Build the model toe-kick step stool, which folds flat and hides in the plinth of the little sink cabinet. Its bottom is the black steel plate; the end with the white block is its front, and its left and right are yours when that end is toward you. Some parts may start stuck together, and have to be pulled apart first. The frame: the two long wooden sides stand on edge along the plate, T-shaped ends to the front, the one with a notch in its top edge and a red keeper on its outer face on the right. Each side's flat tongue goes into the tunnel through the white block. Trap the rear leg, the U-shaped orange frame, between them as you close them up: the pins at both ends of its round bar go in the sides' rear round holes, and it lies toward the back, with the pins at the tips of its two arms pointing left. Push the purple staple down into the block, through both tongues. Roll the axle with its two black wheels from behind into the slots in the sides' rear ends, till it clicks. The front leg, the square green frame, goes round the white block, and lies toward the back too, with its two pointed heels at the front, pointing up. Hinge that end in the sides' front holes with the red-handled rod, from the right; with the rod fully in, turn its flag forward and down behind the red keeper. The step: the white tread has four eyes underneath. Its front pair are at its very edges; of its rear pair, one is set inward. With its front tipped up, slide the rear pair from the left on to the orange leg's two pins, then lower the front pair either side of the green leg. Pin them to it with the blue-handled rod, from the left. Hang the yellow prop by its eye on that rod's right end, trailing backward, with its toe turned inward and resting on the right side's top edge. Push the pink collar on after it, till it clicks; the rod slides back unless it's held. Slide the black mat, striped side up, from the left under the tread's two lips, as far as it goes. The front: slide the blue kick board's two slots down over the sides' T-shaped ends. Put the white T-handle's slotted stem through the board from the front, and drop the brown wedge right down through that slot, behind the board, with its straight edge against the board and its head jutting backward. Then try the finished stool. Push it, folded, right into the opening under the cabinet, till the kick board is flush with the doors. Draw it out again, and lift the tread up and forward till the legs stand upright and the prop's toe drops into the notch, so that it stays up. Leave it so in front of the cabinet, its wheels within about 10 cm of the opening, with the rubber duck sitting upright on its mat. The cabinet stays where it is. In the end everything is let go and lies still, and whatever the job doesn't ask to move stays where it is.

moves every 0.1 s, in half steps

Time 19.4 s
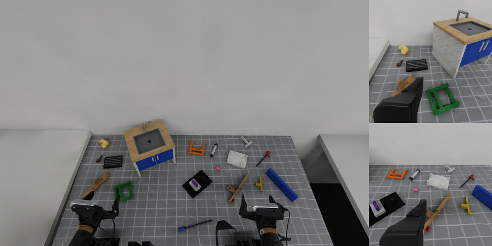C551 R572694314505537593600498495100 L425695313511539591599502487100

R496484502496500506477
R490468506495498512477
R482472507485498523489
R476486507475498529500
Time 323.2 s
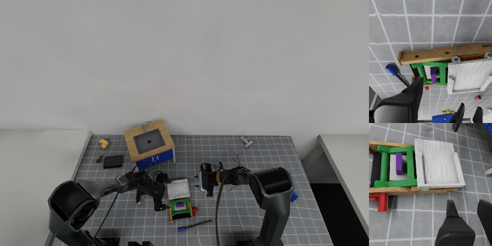C551 R514727338433573517496475597034 L484724322547588508503489599099

R499558432481480487500 L485506485521532511500
R501550440483482489500 L487506489518528509500
R496546452484488491500 L490506491521530511460
R490542464484492493500 L490506491525534513460
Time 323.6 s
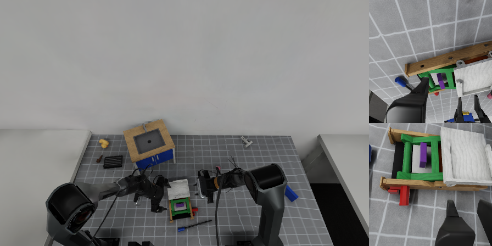C551 R514735331436577505487483598034 L482725319544589509519481596075

R485540475484494495500 L490508491527540513460
R481536485486496497500 L492508492529542513472
R486522491492498498500 L494508494529542513485
R492512492 L498508496529542513500
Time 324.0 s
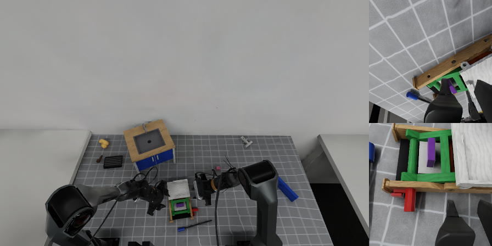C551 R512740329438578499485490598034 L481726317541591511542471586037

R496504492 L498506496529544513500
R496502494 L500506496529544511500
R496502494 L500504496529544511500
R496502494 L502504498529544511500
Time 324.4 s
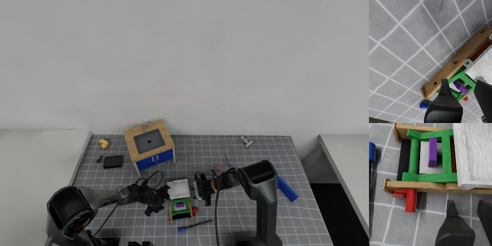C551 R511740328438578498485490598034 L481728315538591514563463569037

R498502496 L504502498527542511500
L504502498527544511500
L506502496526544509500
L506500496528544509500
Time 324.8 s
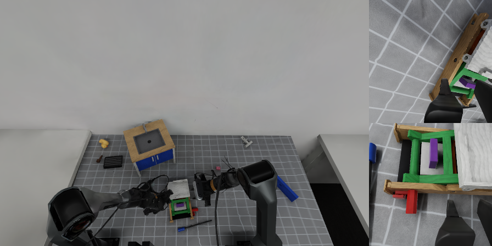C551 R511740328438578498485490598034 L482729314537591516579460546037

L508500496528544509500
L510498496526544507500
L510498496528546507500
L512498493528546507500
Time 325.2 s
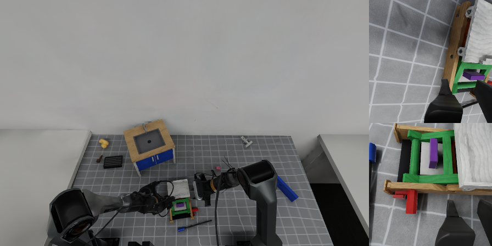C551 R511740328438578498485490598034 L483730312537591518589459519037

L512496493526544507500
L514496493526542505500
L514496491526542505500
L514494491526544505500
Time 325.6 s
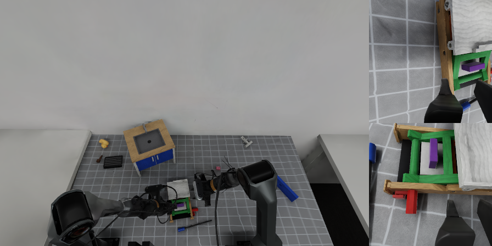C551 R511740328438578498485490598034 L485730309538590520592462493037

L515494489526546505500
L517494489526546503500
L517494487526546503500
L519492487526546501500
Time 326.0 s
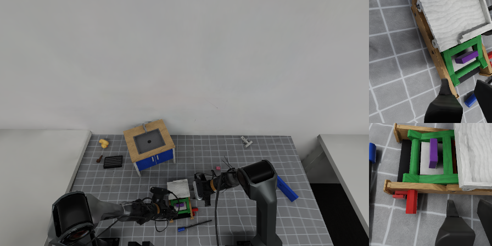C551 R511740328438578498485490598034 L487730307541589521588468465037

L519492485526544501500
L521492483526544501500
L521492481526546501500
L521490481524544501500
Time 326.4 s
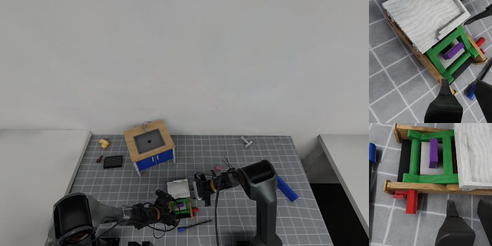C551 R511740328438578498485490598034 L489730303544587521577475441037

L521490477524546499500
L521490475526546499500
L521490475526546499500
L521490475526546499500
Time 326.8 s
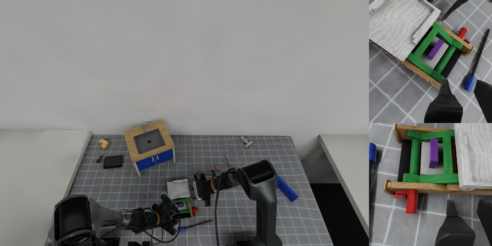C551 R511740328438578498485490598034 L491730299548585519559485421037

L521490475524544497500
L519490475522540497500
L517490479518534495500
L515490481516528495500
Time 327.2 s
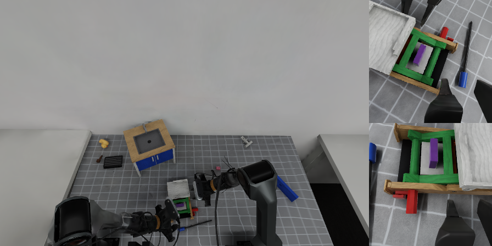C551 R511740328438578498485490598034 L493729295552584517542493409037

L513490481514526495500
L513490481514526495500
L513490483512524495500
L511492487510518496500
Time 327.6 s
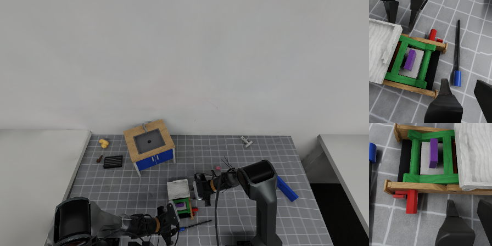C551 R511740328438578498485490598034 L494729293554583515530498405037

L510492494506510496500
L508492498504506496500
L506492498
L506492500
L506494500
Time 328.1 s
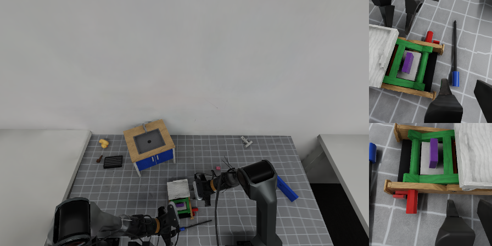C551 R511740328438578498485490598034 L494728292555582515527499404037

L506494500
L504496500
hold
hold
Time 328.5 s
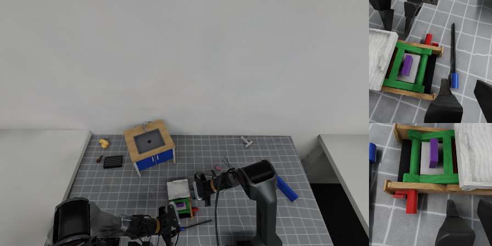C551 R511740328438578498485490598034 L495728292556581515526500404037

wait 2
R496498498498500498500 L506522496500500500494
R494498498 L512540493500500500494
R494498498 L510542496
R492496500 L506542498
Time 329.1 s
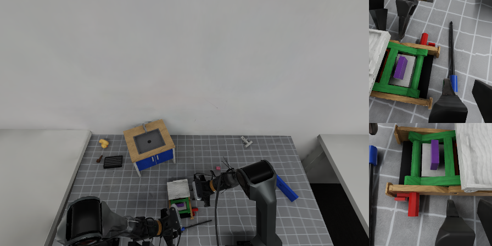C551 R511741327438579497486492599034 L497732291557581515525500403032

R492494502500500500500 L506540500
R492494502 L506540500
R492494504 L506532500
R494494506 L506526502
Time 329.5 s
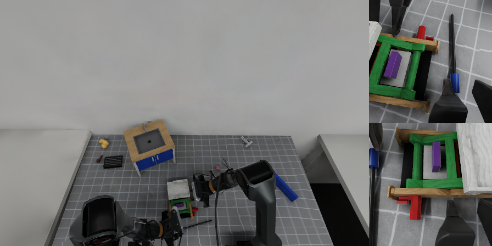C551 R510741327438579496486494599034 L497737290557581514525500403032

R496494508 L506524504
R496494508 L506520506
R496492508 L508520506
R496494508 L508520506
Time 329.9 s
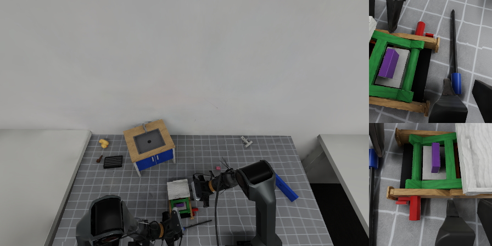C551 R510740327438579497486493599034 L498740290557581514525500403032

R496494506 L508520506
R498496504 L506514506
L504510506
L502508506
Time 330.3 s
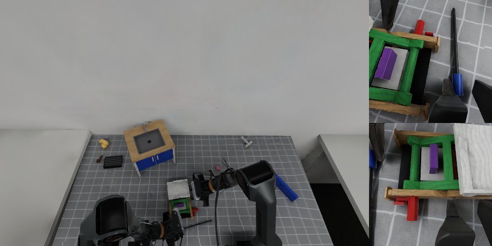C551 R509740328438579497486493599034 L498741290557581514525500403032

L502508506
L502506506
L502506506
L502506504500498500469
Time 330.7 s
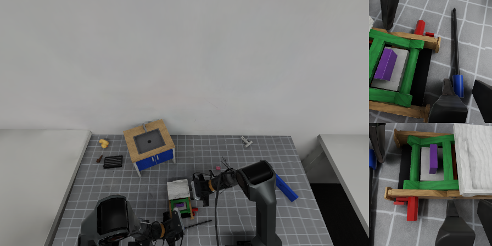C551 R509740328438579497486492599034 L499741290557581514525500403024

L500504504500498500469
L500502502500500500485
L500502502500500502489
L498502502500500502489
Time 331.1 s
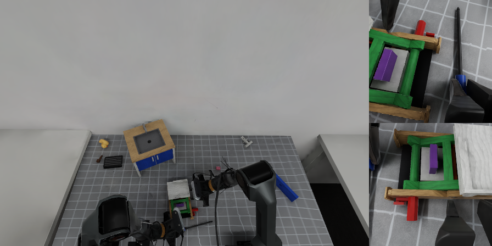C551 R509740328438579497486492599034 L499742291557581515525500403012

L498502500500500502489
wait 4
L498476502
L498448502500502500490
L497432514506516494490
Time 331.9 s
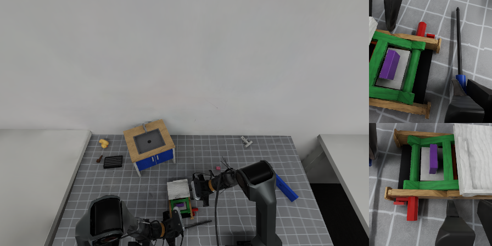C551 R509740328438579497486492599034 L498738291556582514525500403012

L499424526511528485490
L491436526515540485490
L479446517515544487490
L462460510516544493490
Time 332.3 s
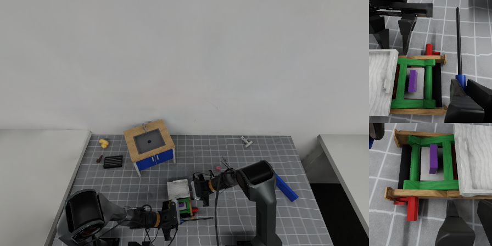C551 R509740328438579497486492599034 L496729297563577509506507400012

L454464506516544495490
L442472507514540497490
L430480509514538501490
L444486505510528501490
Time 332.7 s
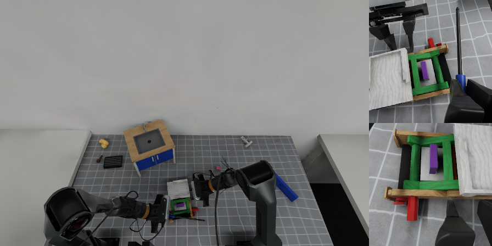C551 R509740328438579497486492599034 L486725301563578503486515402012

L442492507508518502490
L436494511506512500490
L427498516506508500490
L450496506504508498490
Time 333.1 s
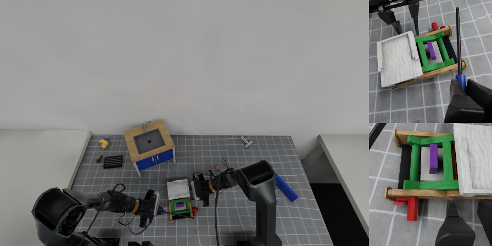C551 R509740328438579497486492599034 L475726306561579504482519403012

L450496506504502496490
L445494515504494492490
L433496523506490492490
L457494512506496494490
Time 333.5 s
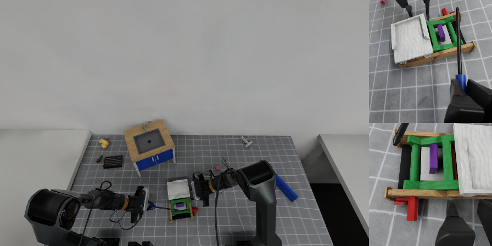C551 R509740328438579497486492599034 L465726311562578510488522403012

L454494508506492492490
L444494509505486488490
L437494513507482486490
L434498509507478488490
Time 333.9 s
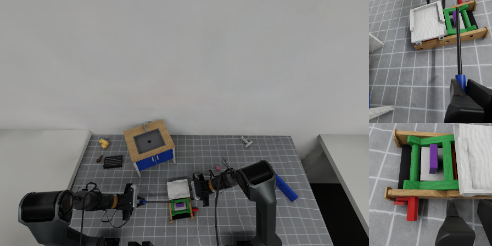C551 R509740328438579497486492599034 L454725316563575521501527404012

L436500505505478488490
L446500503505480490490
L468514496496488494490
L485524489488494499490
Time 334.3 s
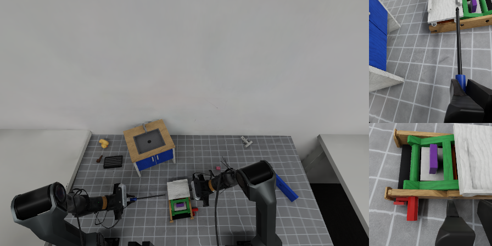C551 R509740328438579497486492599034 L444727318561573530513529405012

L495530484482496499490
L493528488484496503490
L494522494488496501490
L498516500490496500490
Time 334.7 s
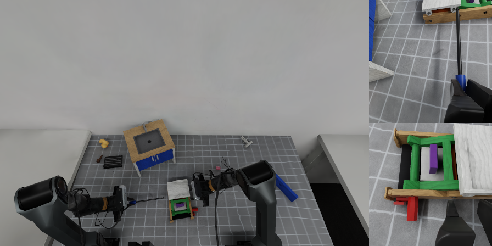C551 R509740328438579497486492599034 L442732316559576526514522403012

L504514502492498498490
L508514504492498498490
L510516503492500498490
L510516503492500500490
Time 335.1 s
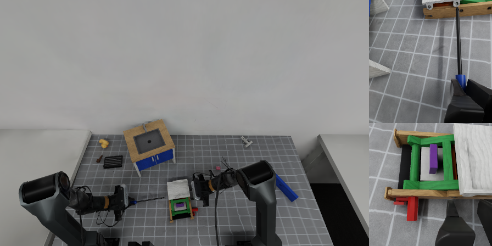C551 R509740328438579497486492599034 L443734317559578523514518403012

L508510502494500500490
L508504498
L506502498
L506500496
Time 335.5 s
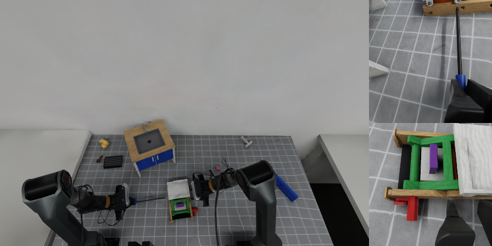C551 R509740328438579497486492599034 L443735318558579522514517402013

L506500496
L506498496
L506498498
L506498498
L504498498
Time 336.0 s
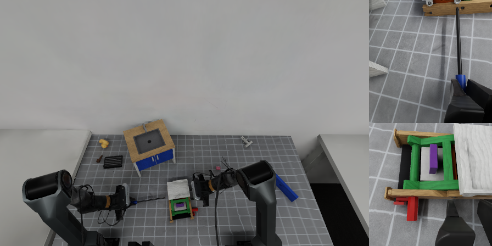C551 R509740328438579497486492599034 L443735317558579522515516402013

L504498498
hold
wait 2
L508498500
L514498499
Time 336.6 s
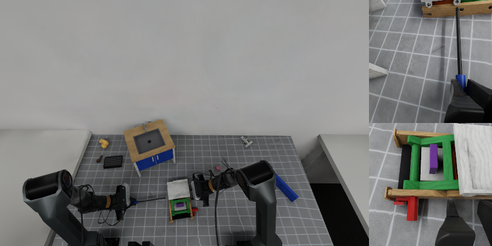C551 R509740328438579497486492599034 L444735317558578521514516402013

L516498501
L516498503
L510498503
L504498502
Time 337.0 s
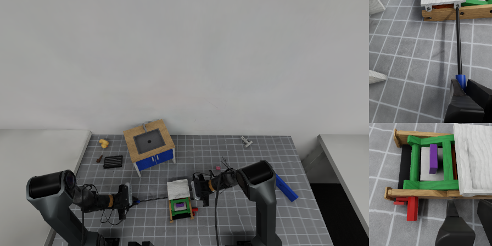C551 R509740328438579497486492599034 L446735318558578521514516402013

hold
hold
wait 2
L506498500
L510498501
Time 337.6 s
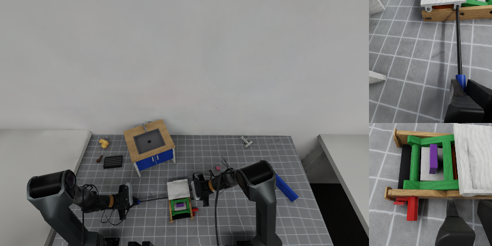C551 R509740328438579497486492599034 L447735318558578521514516402013

L514498503
L514498505
L514498505
L514498505
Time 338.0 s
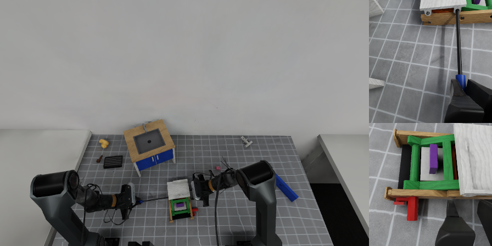C551 R509740328438579497486492599034 L449735318559578521514515402013

L514498503
L514498503
L510498503
L510498503
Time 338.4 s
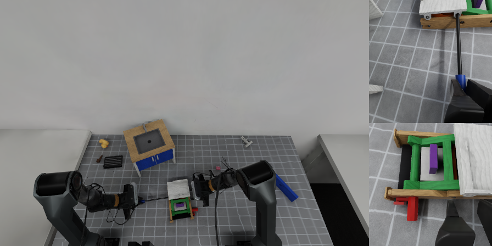C551 R509740328438579497486492599034 L452735318559578521515515402013

L512498503
L508498504
L502498504
hold
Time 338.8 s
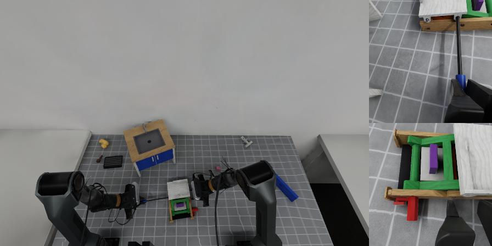C551 R509740328438579497486492599034 L453735319559578521515515402013

hold
hold
hold
hold
hold
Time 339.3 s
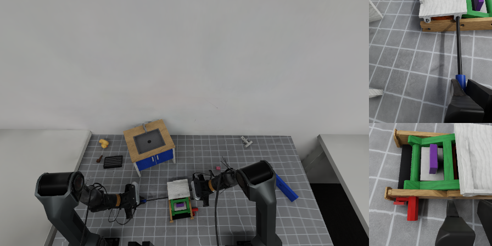C551 R509740328438579497486492599034 L453735319558578521515516402013

hold
hold
L516500501500500498490
L530500504
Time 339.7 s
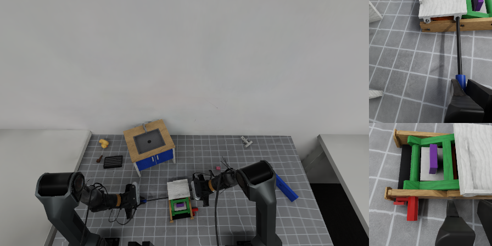C551 R509740328438579497486492599034 L454735319558578521514516402013

L542500506
L546500508
L549500510
L549502510
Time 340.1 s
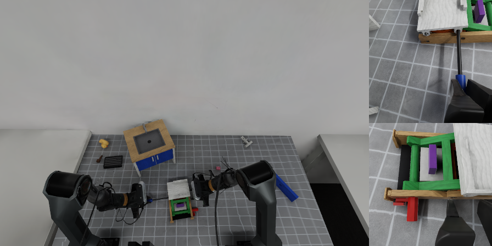C551 R509740328438579497486492599034 L462734319559578521515516402013

L547502510
L545504510
L538504508
L534504508
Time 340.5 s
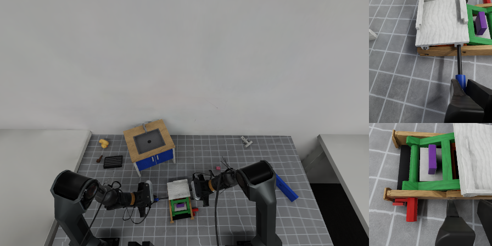C551 R509740328438579497486492599034 L468734320558578522514516402013

L530504506
L528504507
L528506507
L528506509
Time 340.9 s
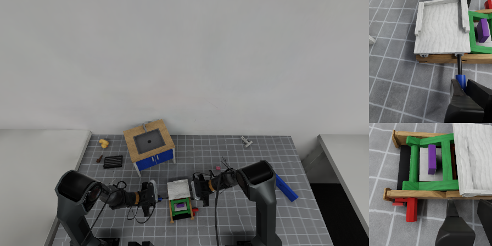C551 R509740328438579497486492599034 L472734321558579522515516402013

L528504509
L526504507
L522504507
L520504507
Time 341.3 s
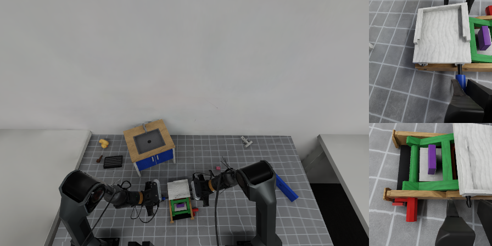C551 R509740328438579497486492599034 L476734322558579522515516402013

L520504507
L520504507
L516504505
L510504503
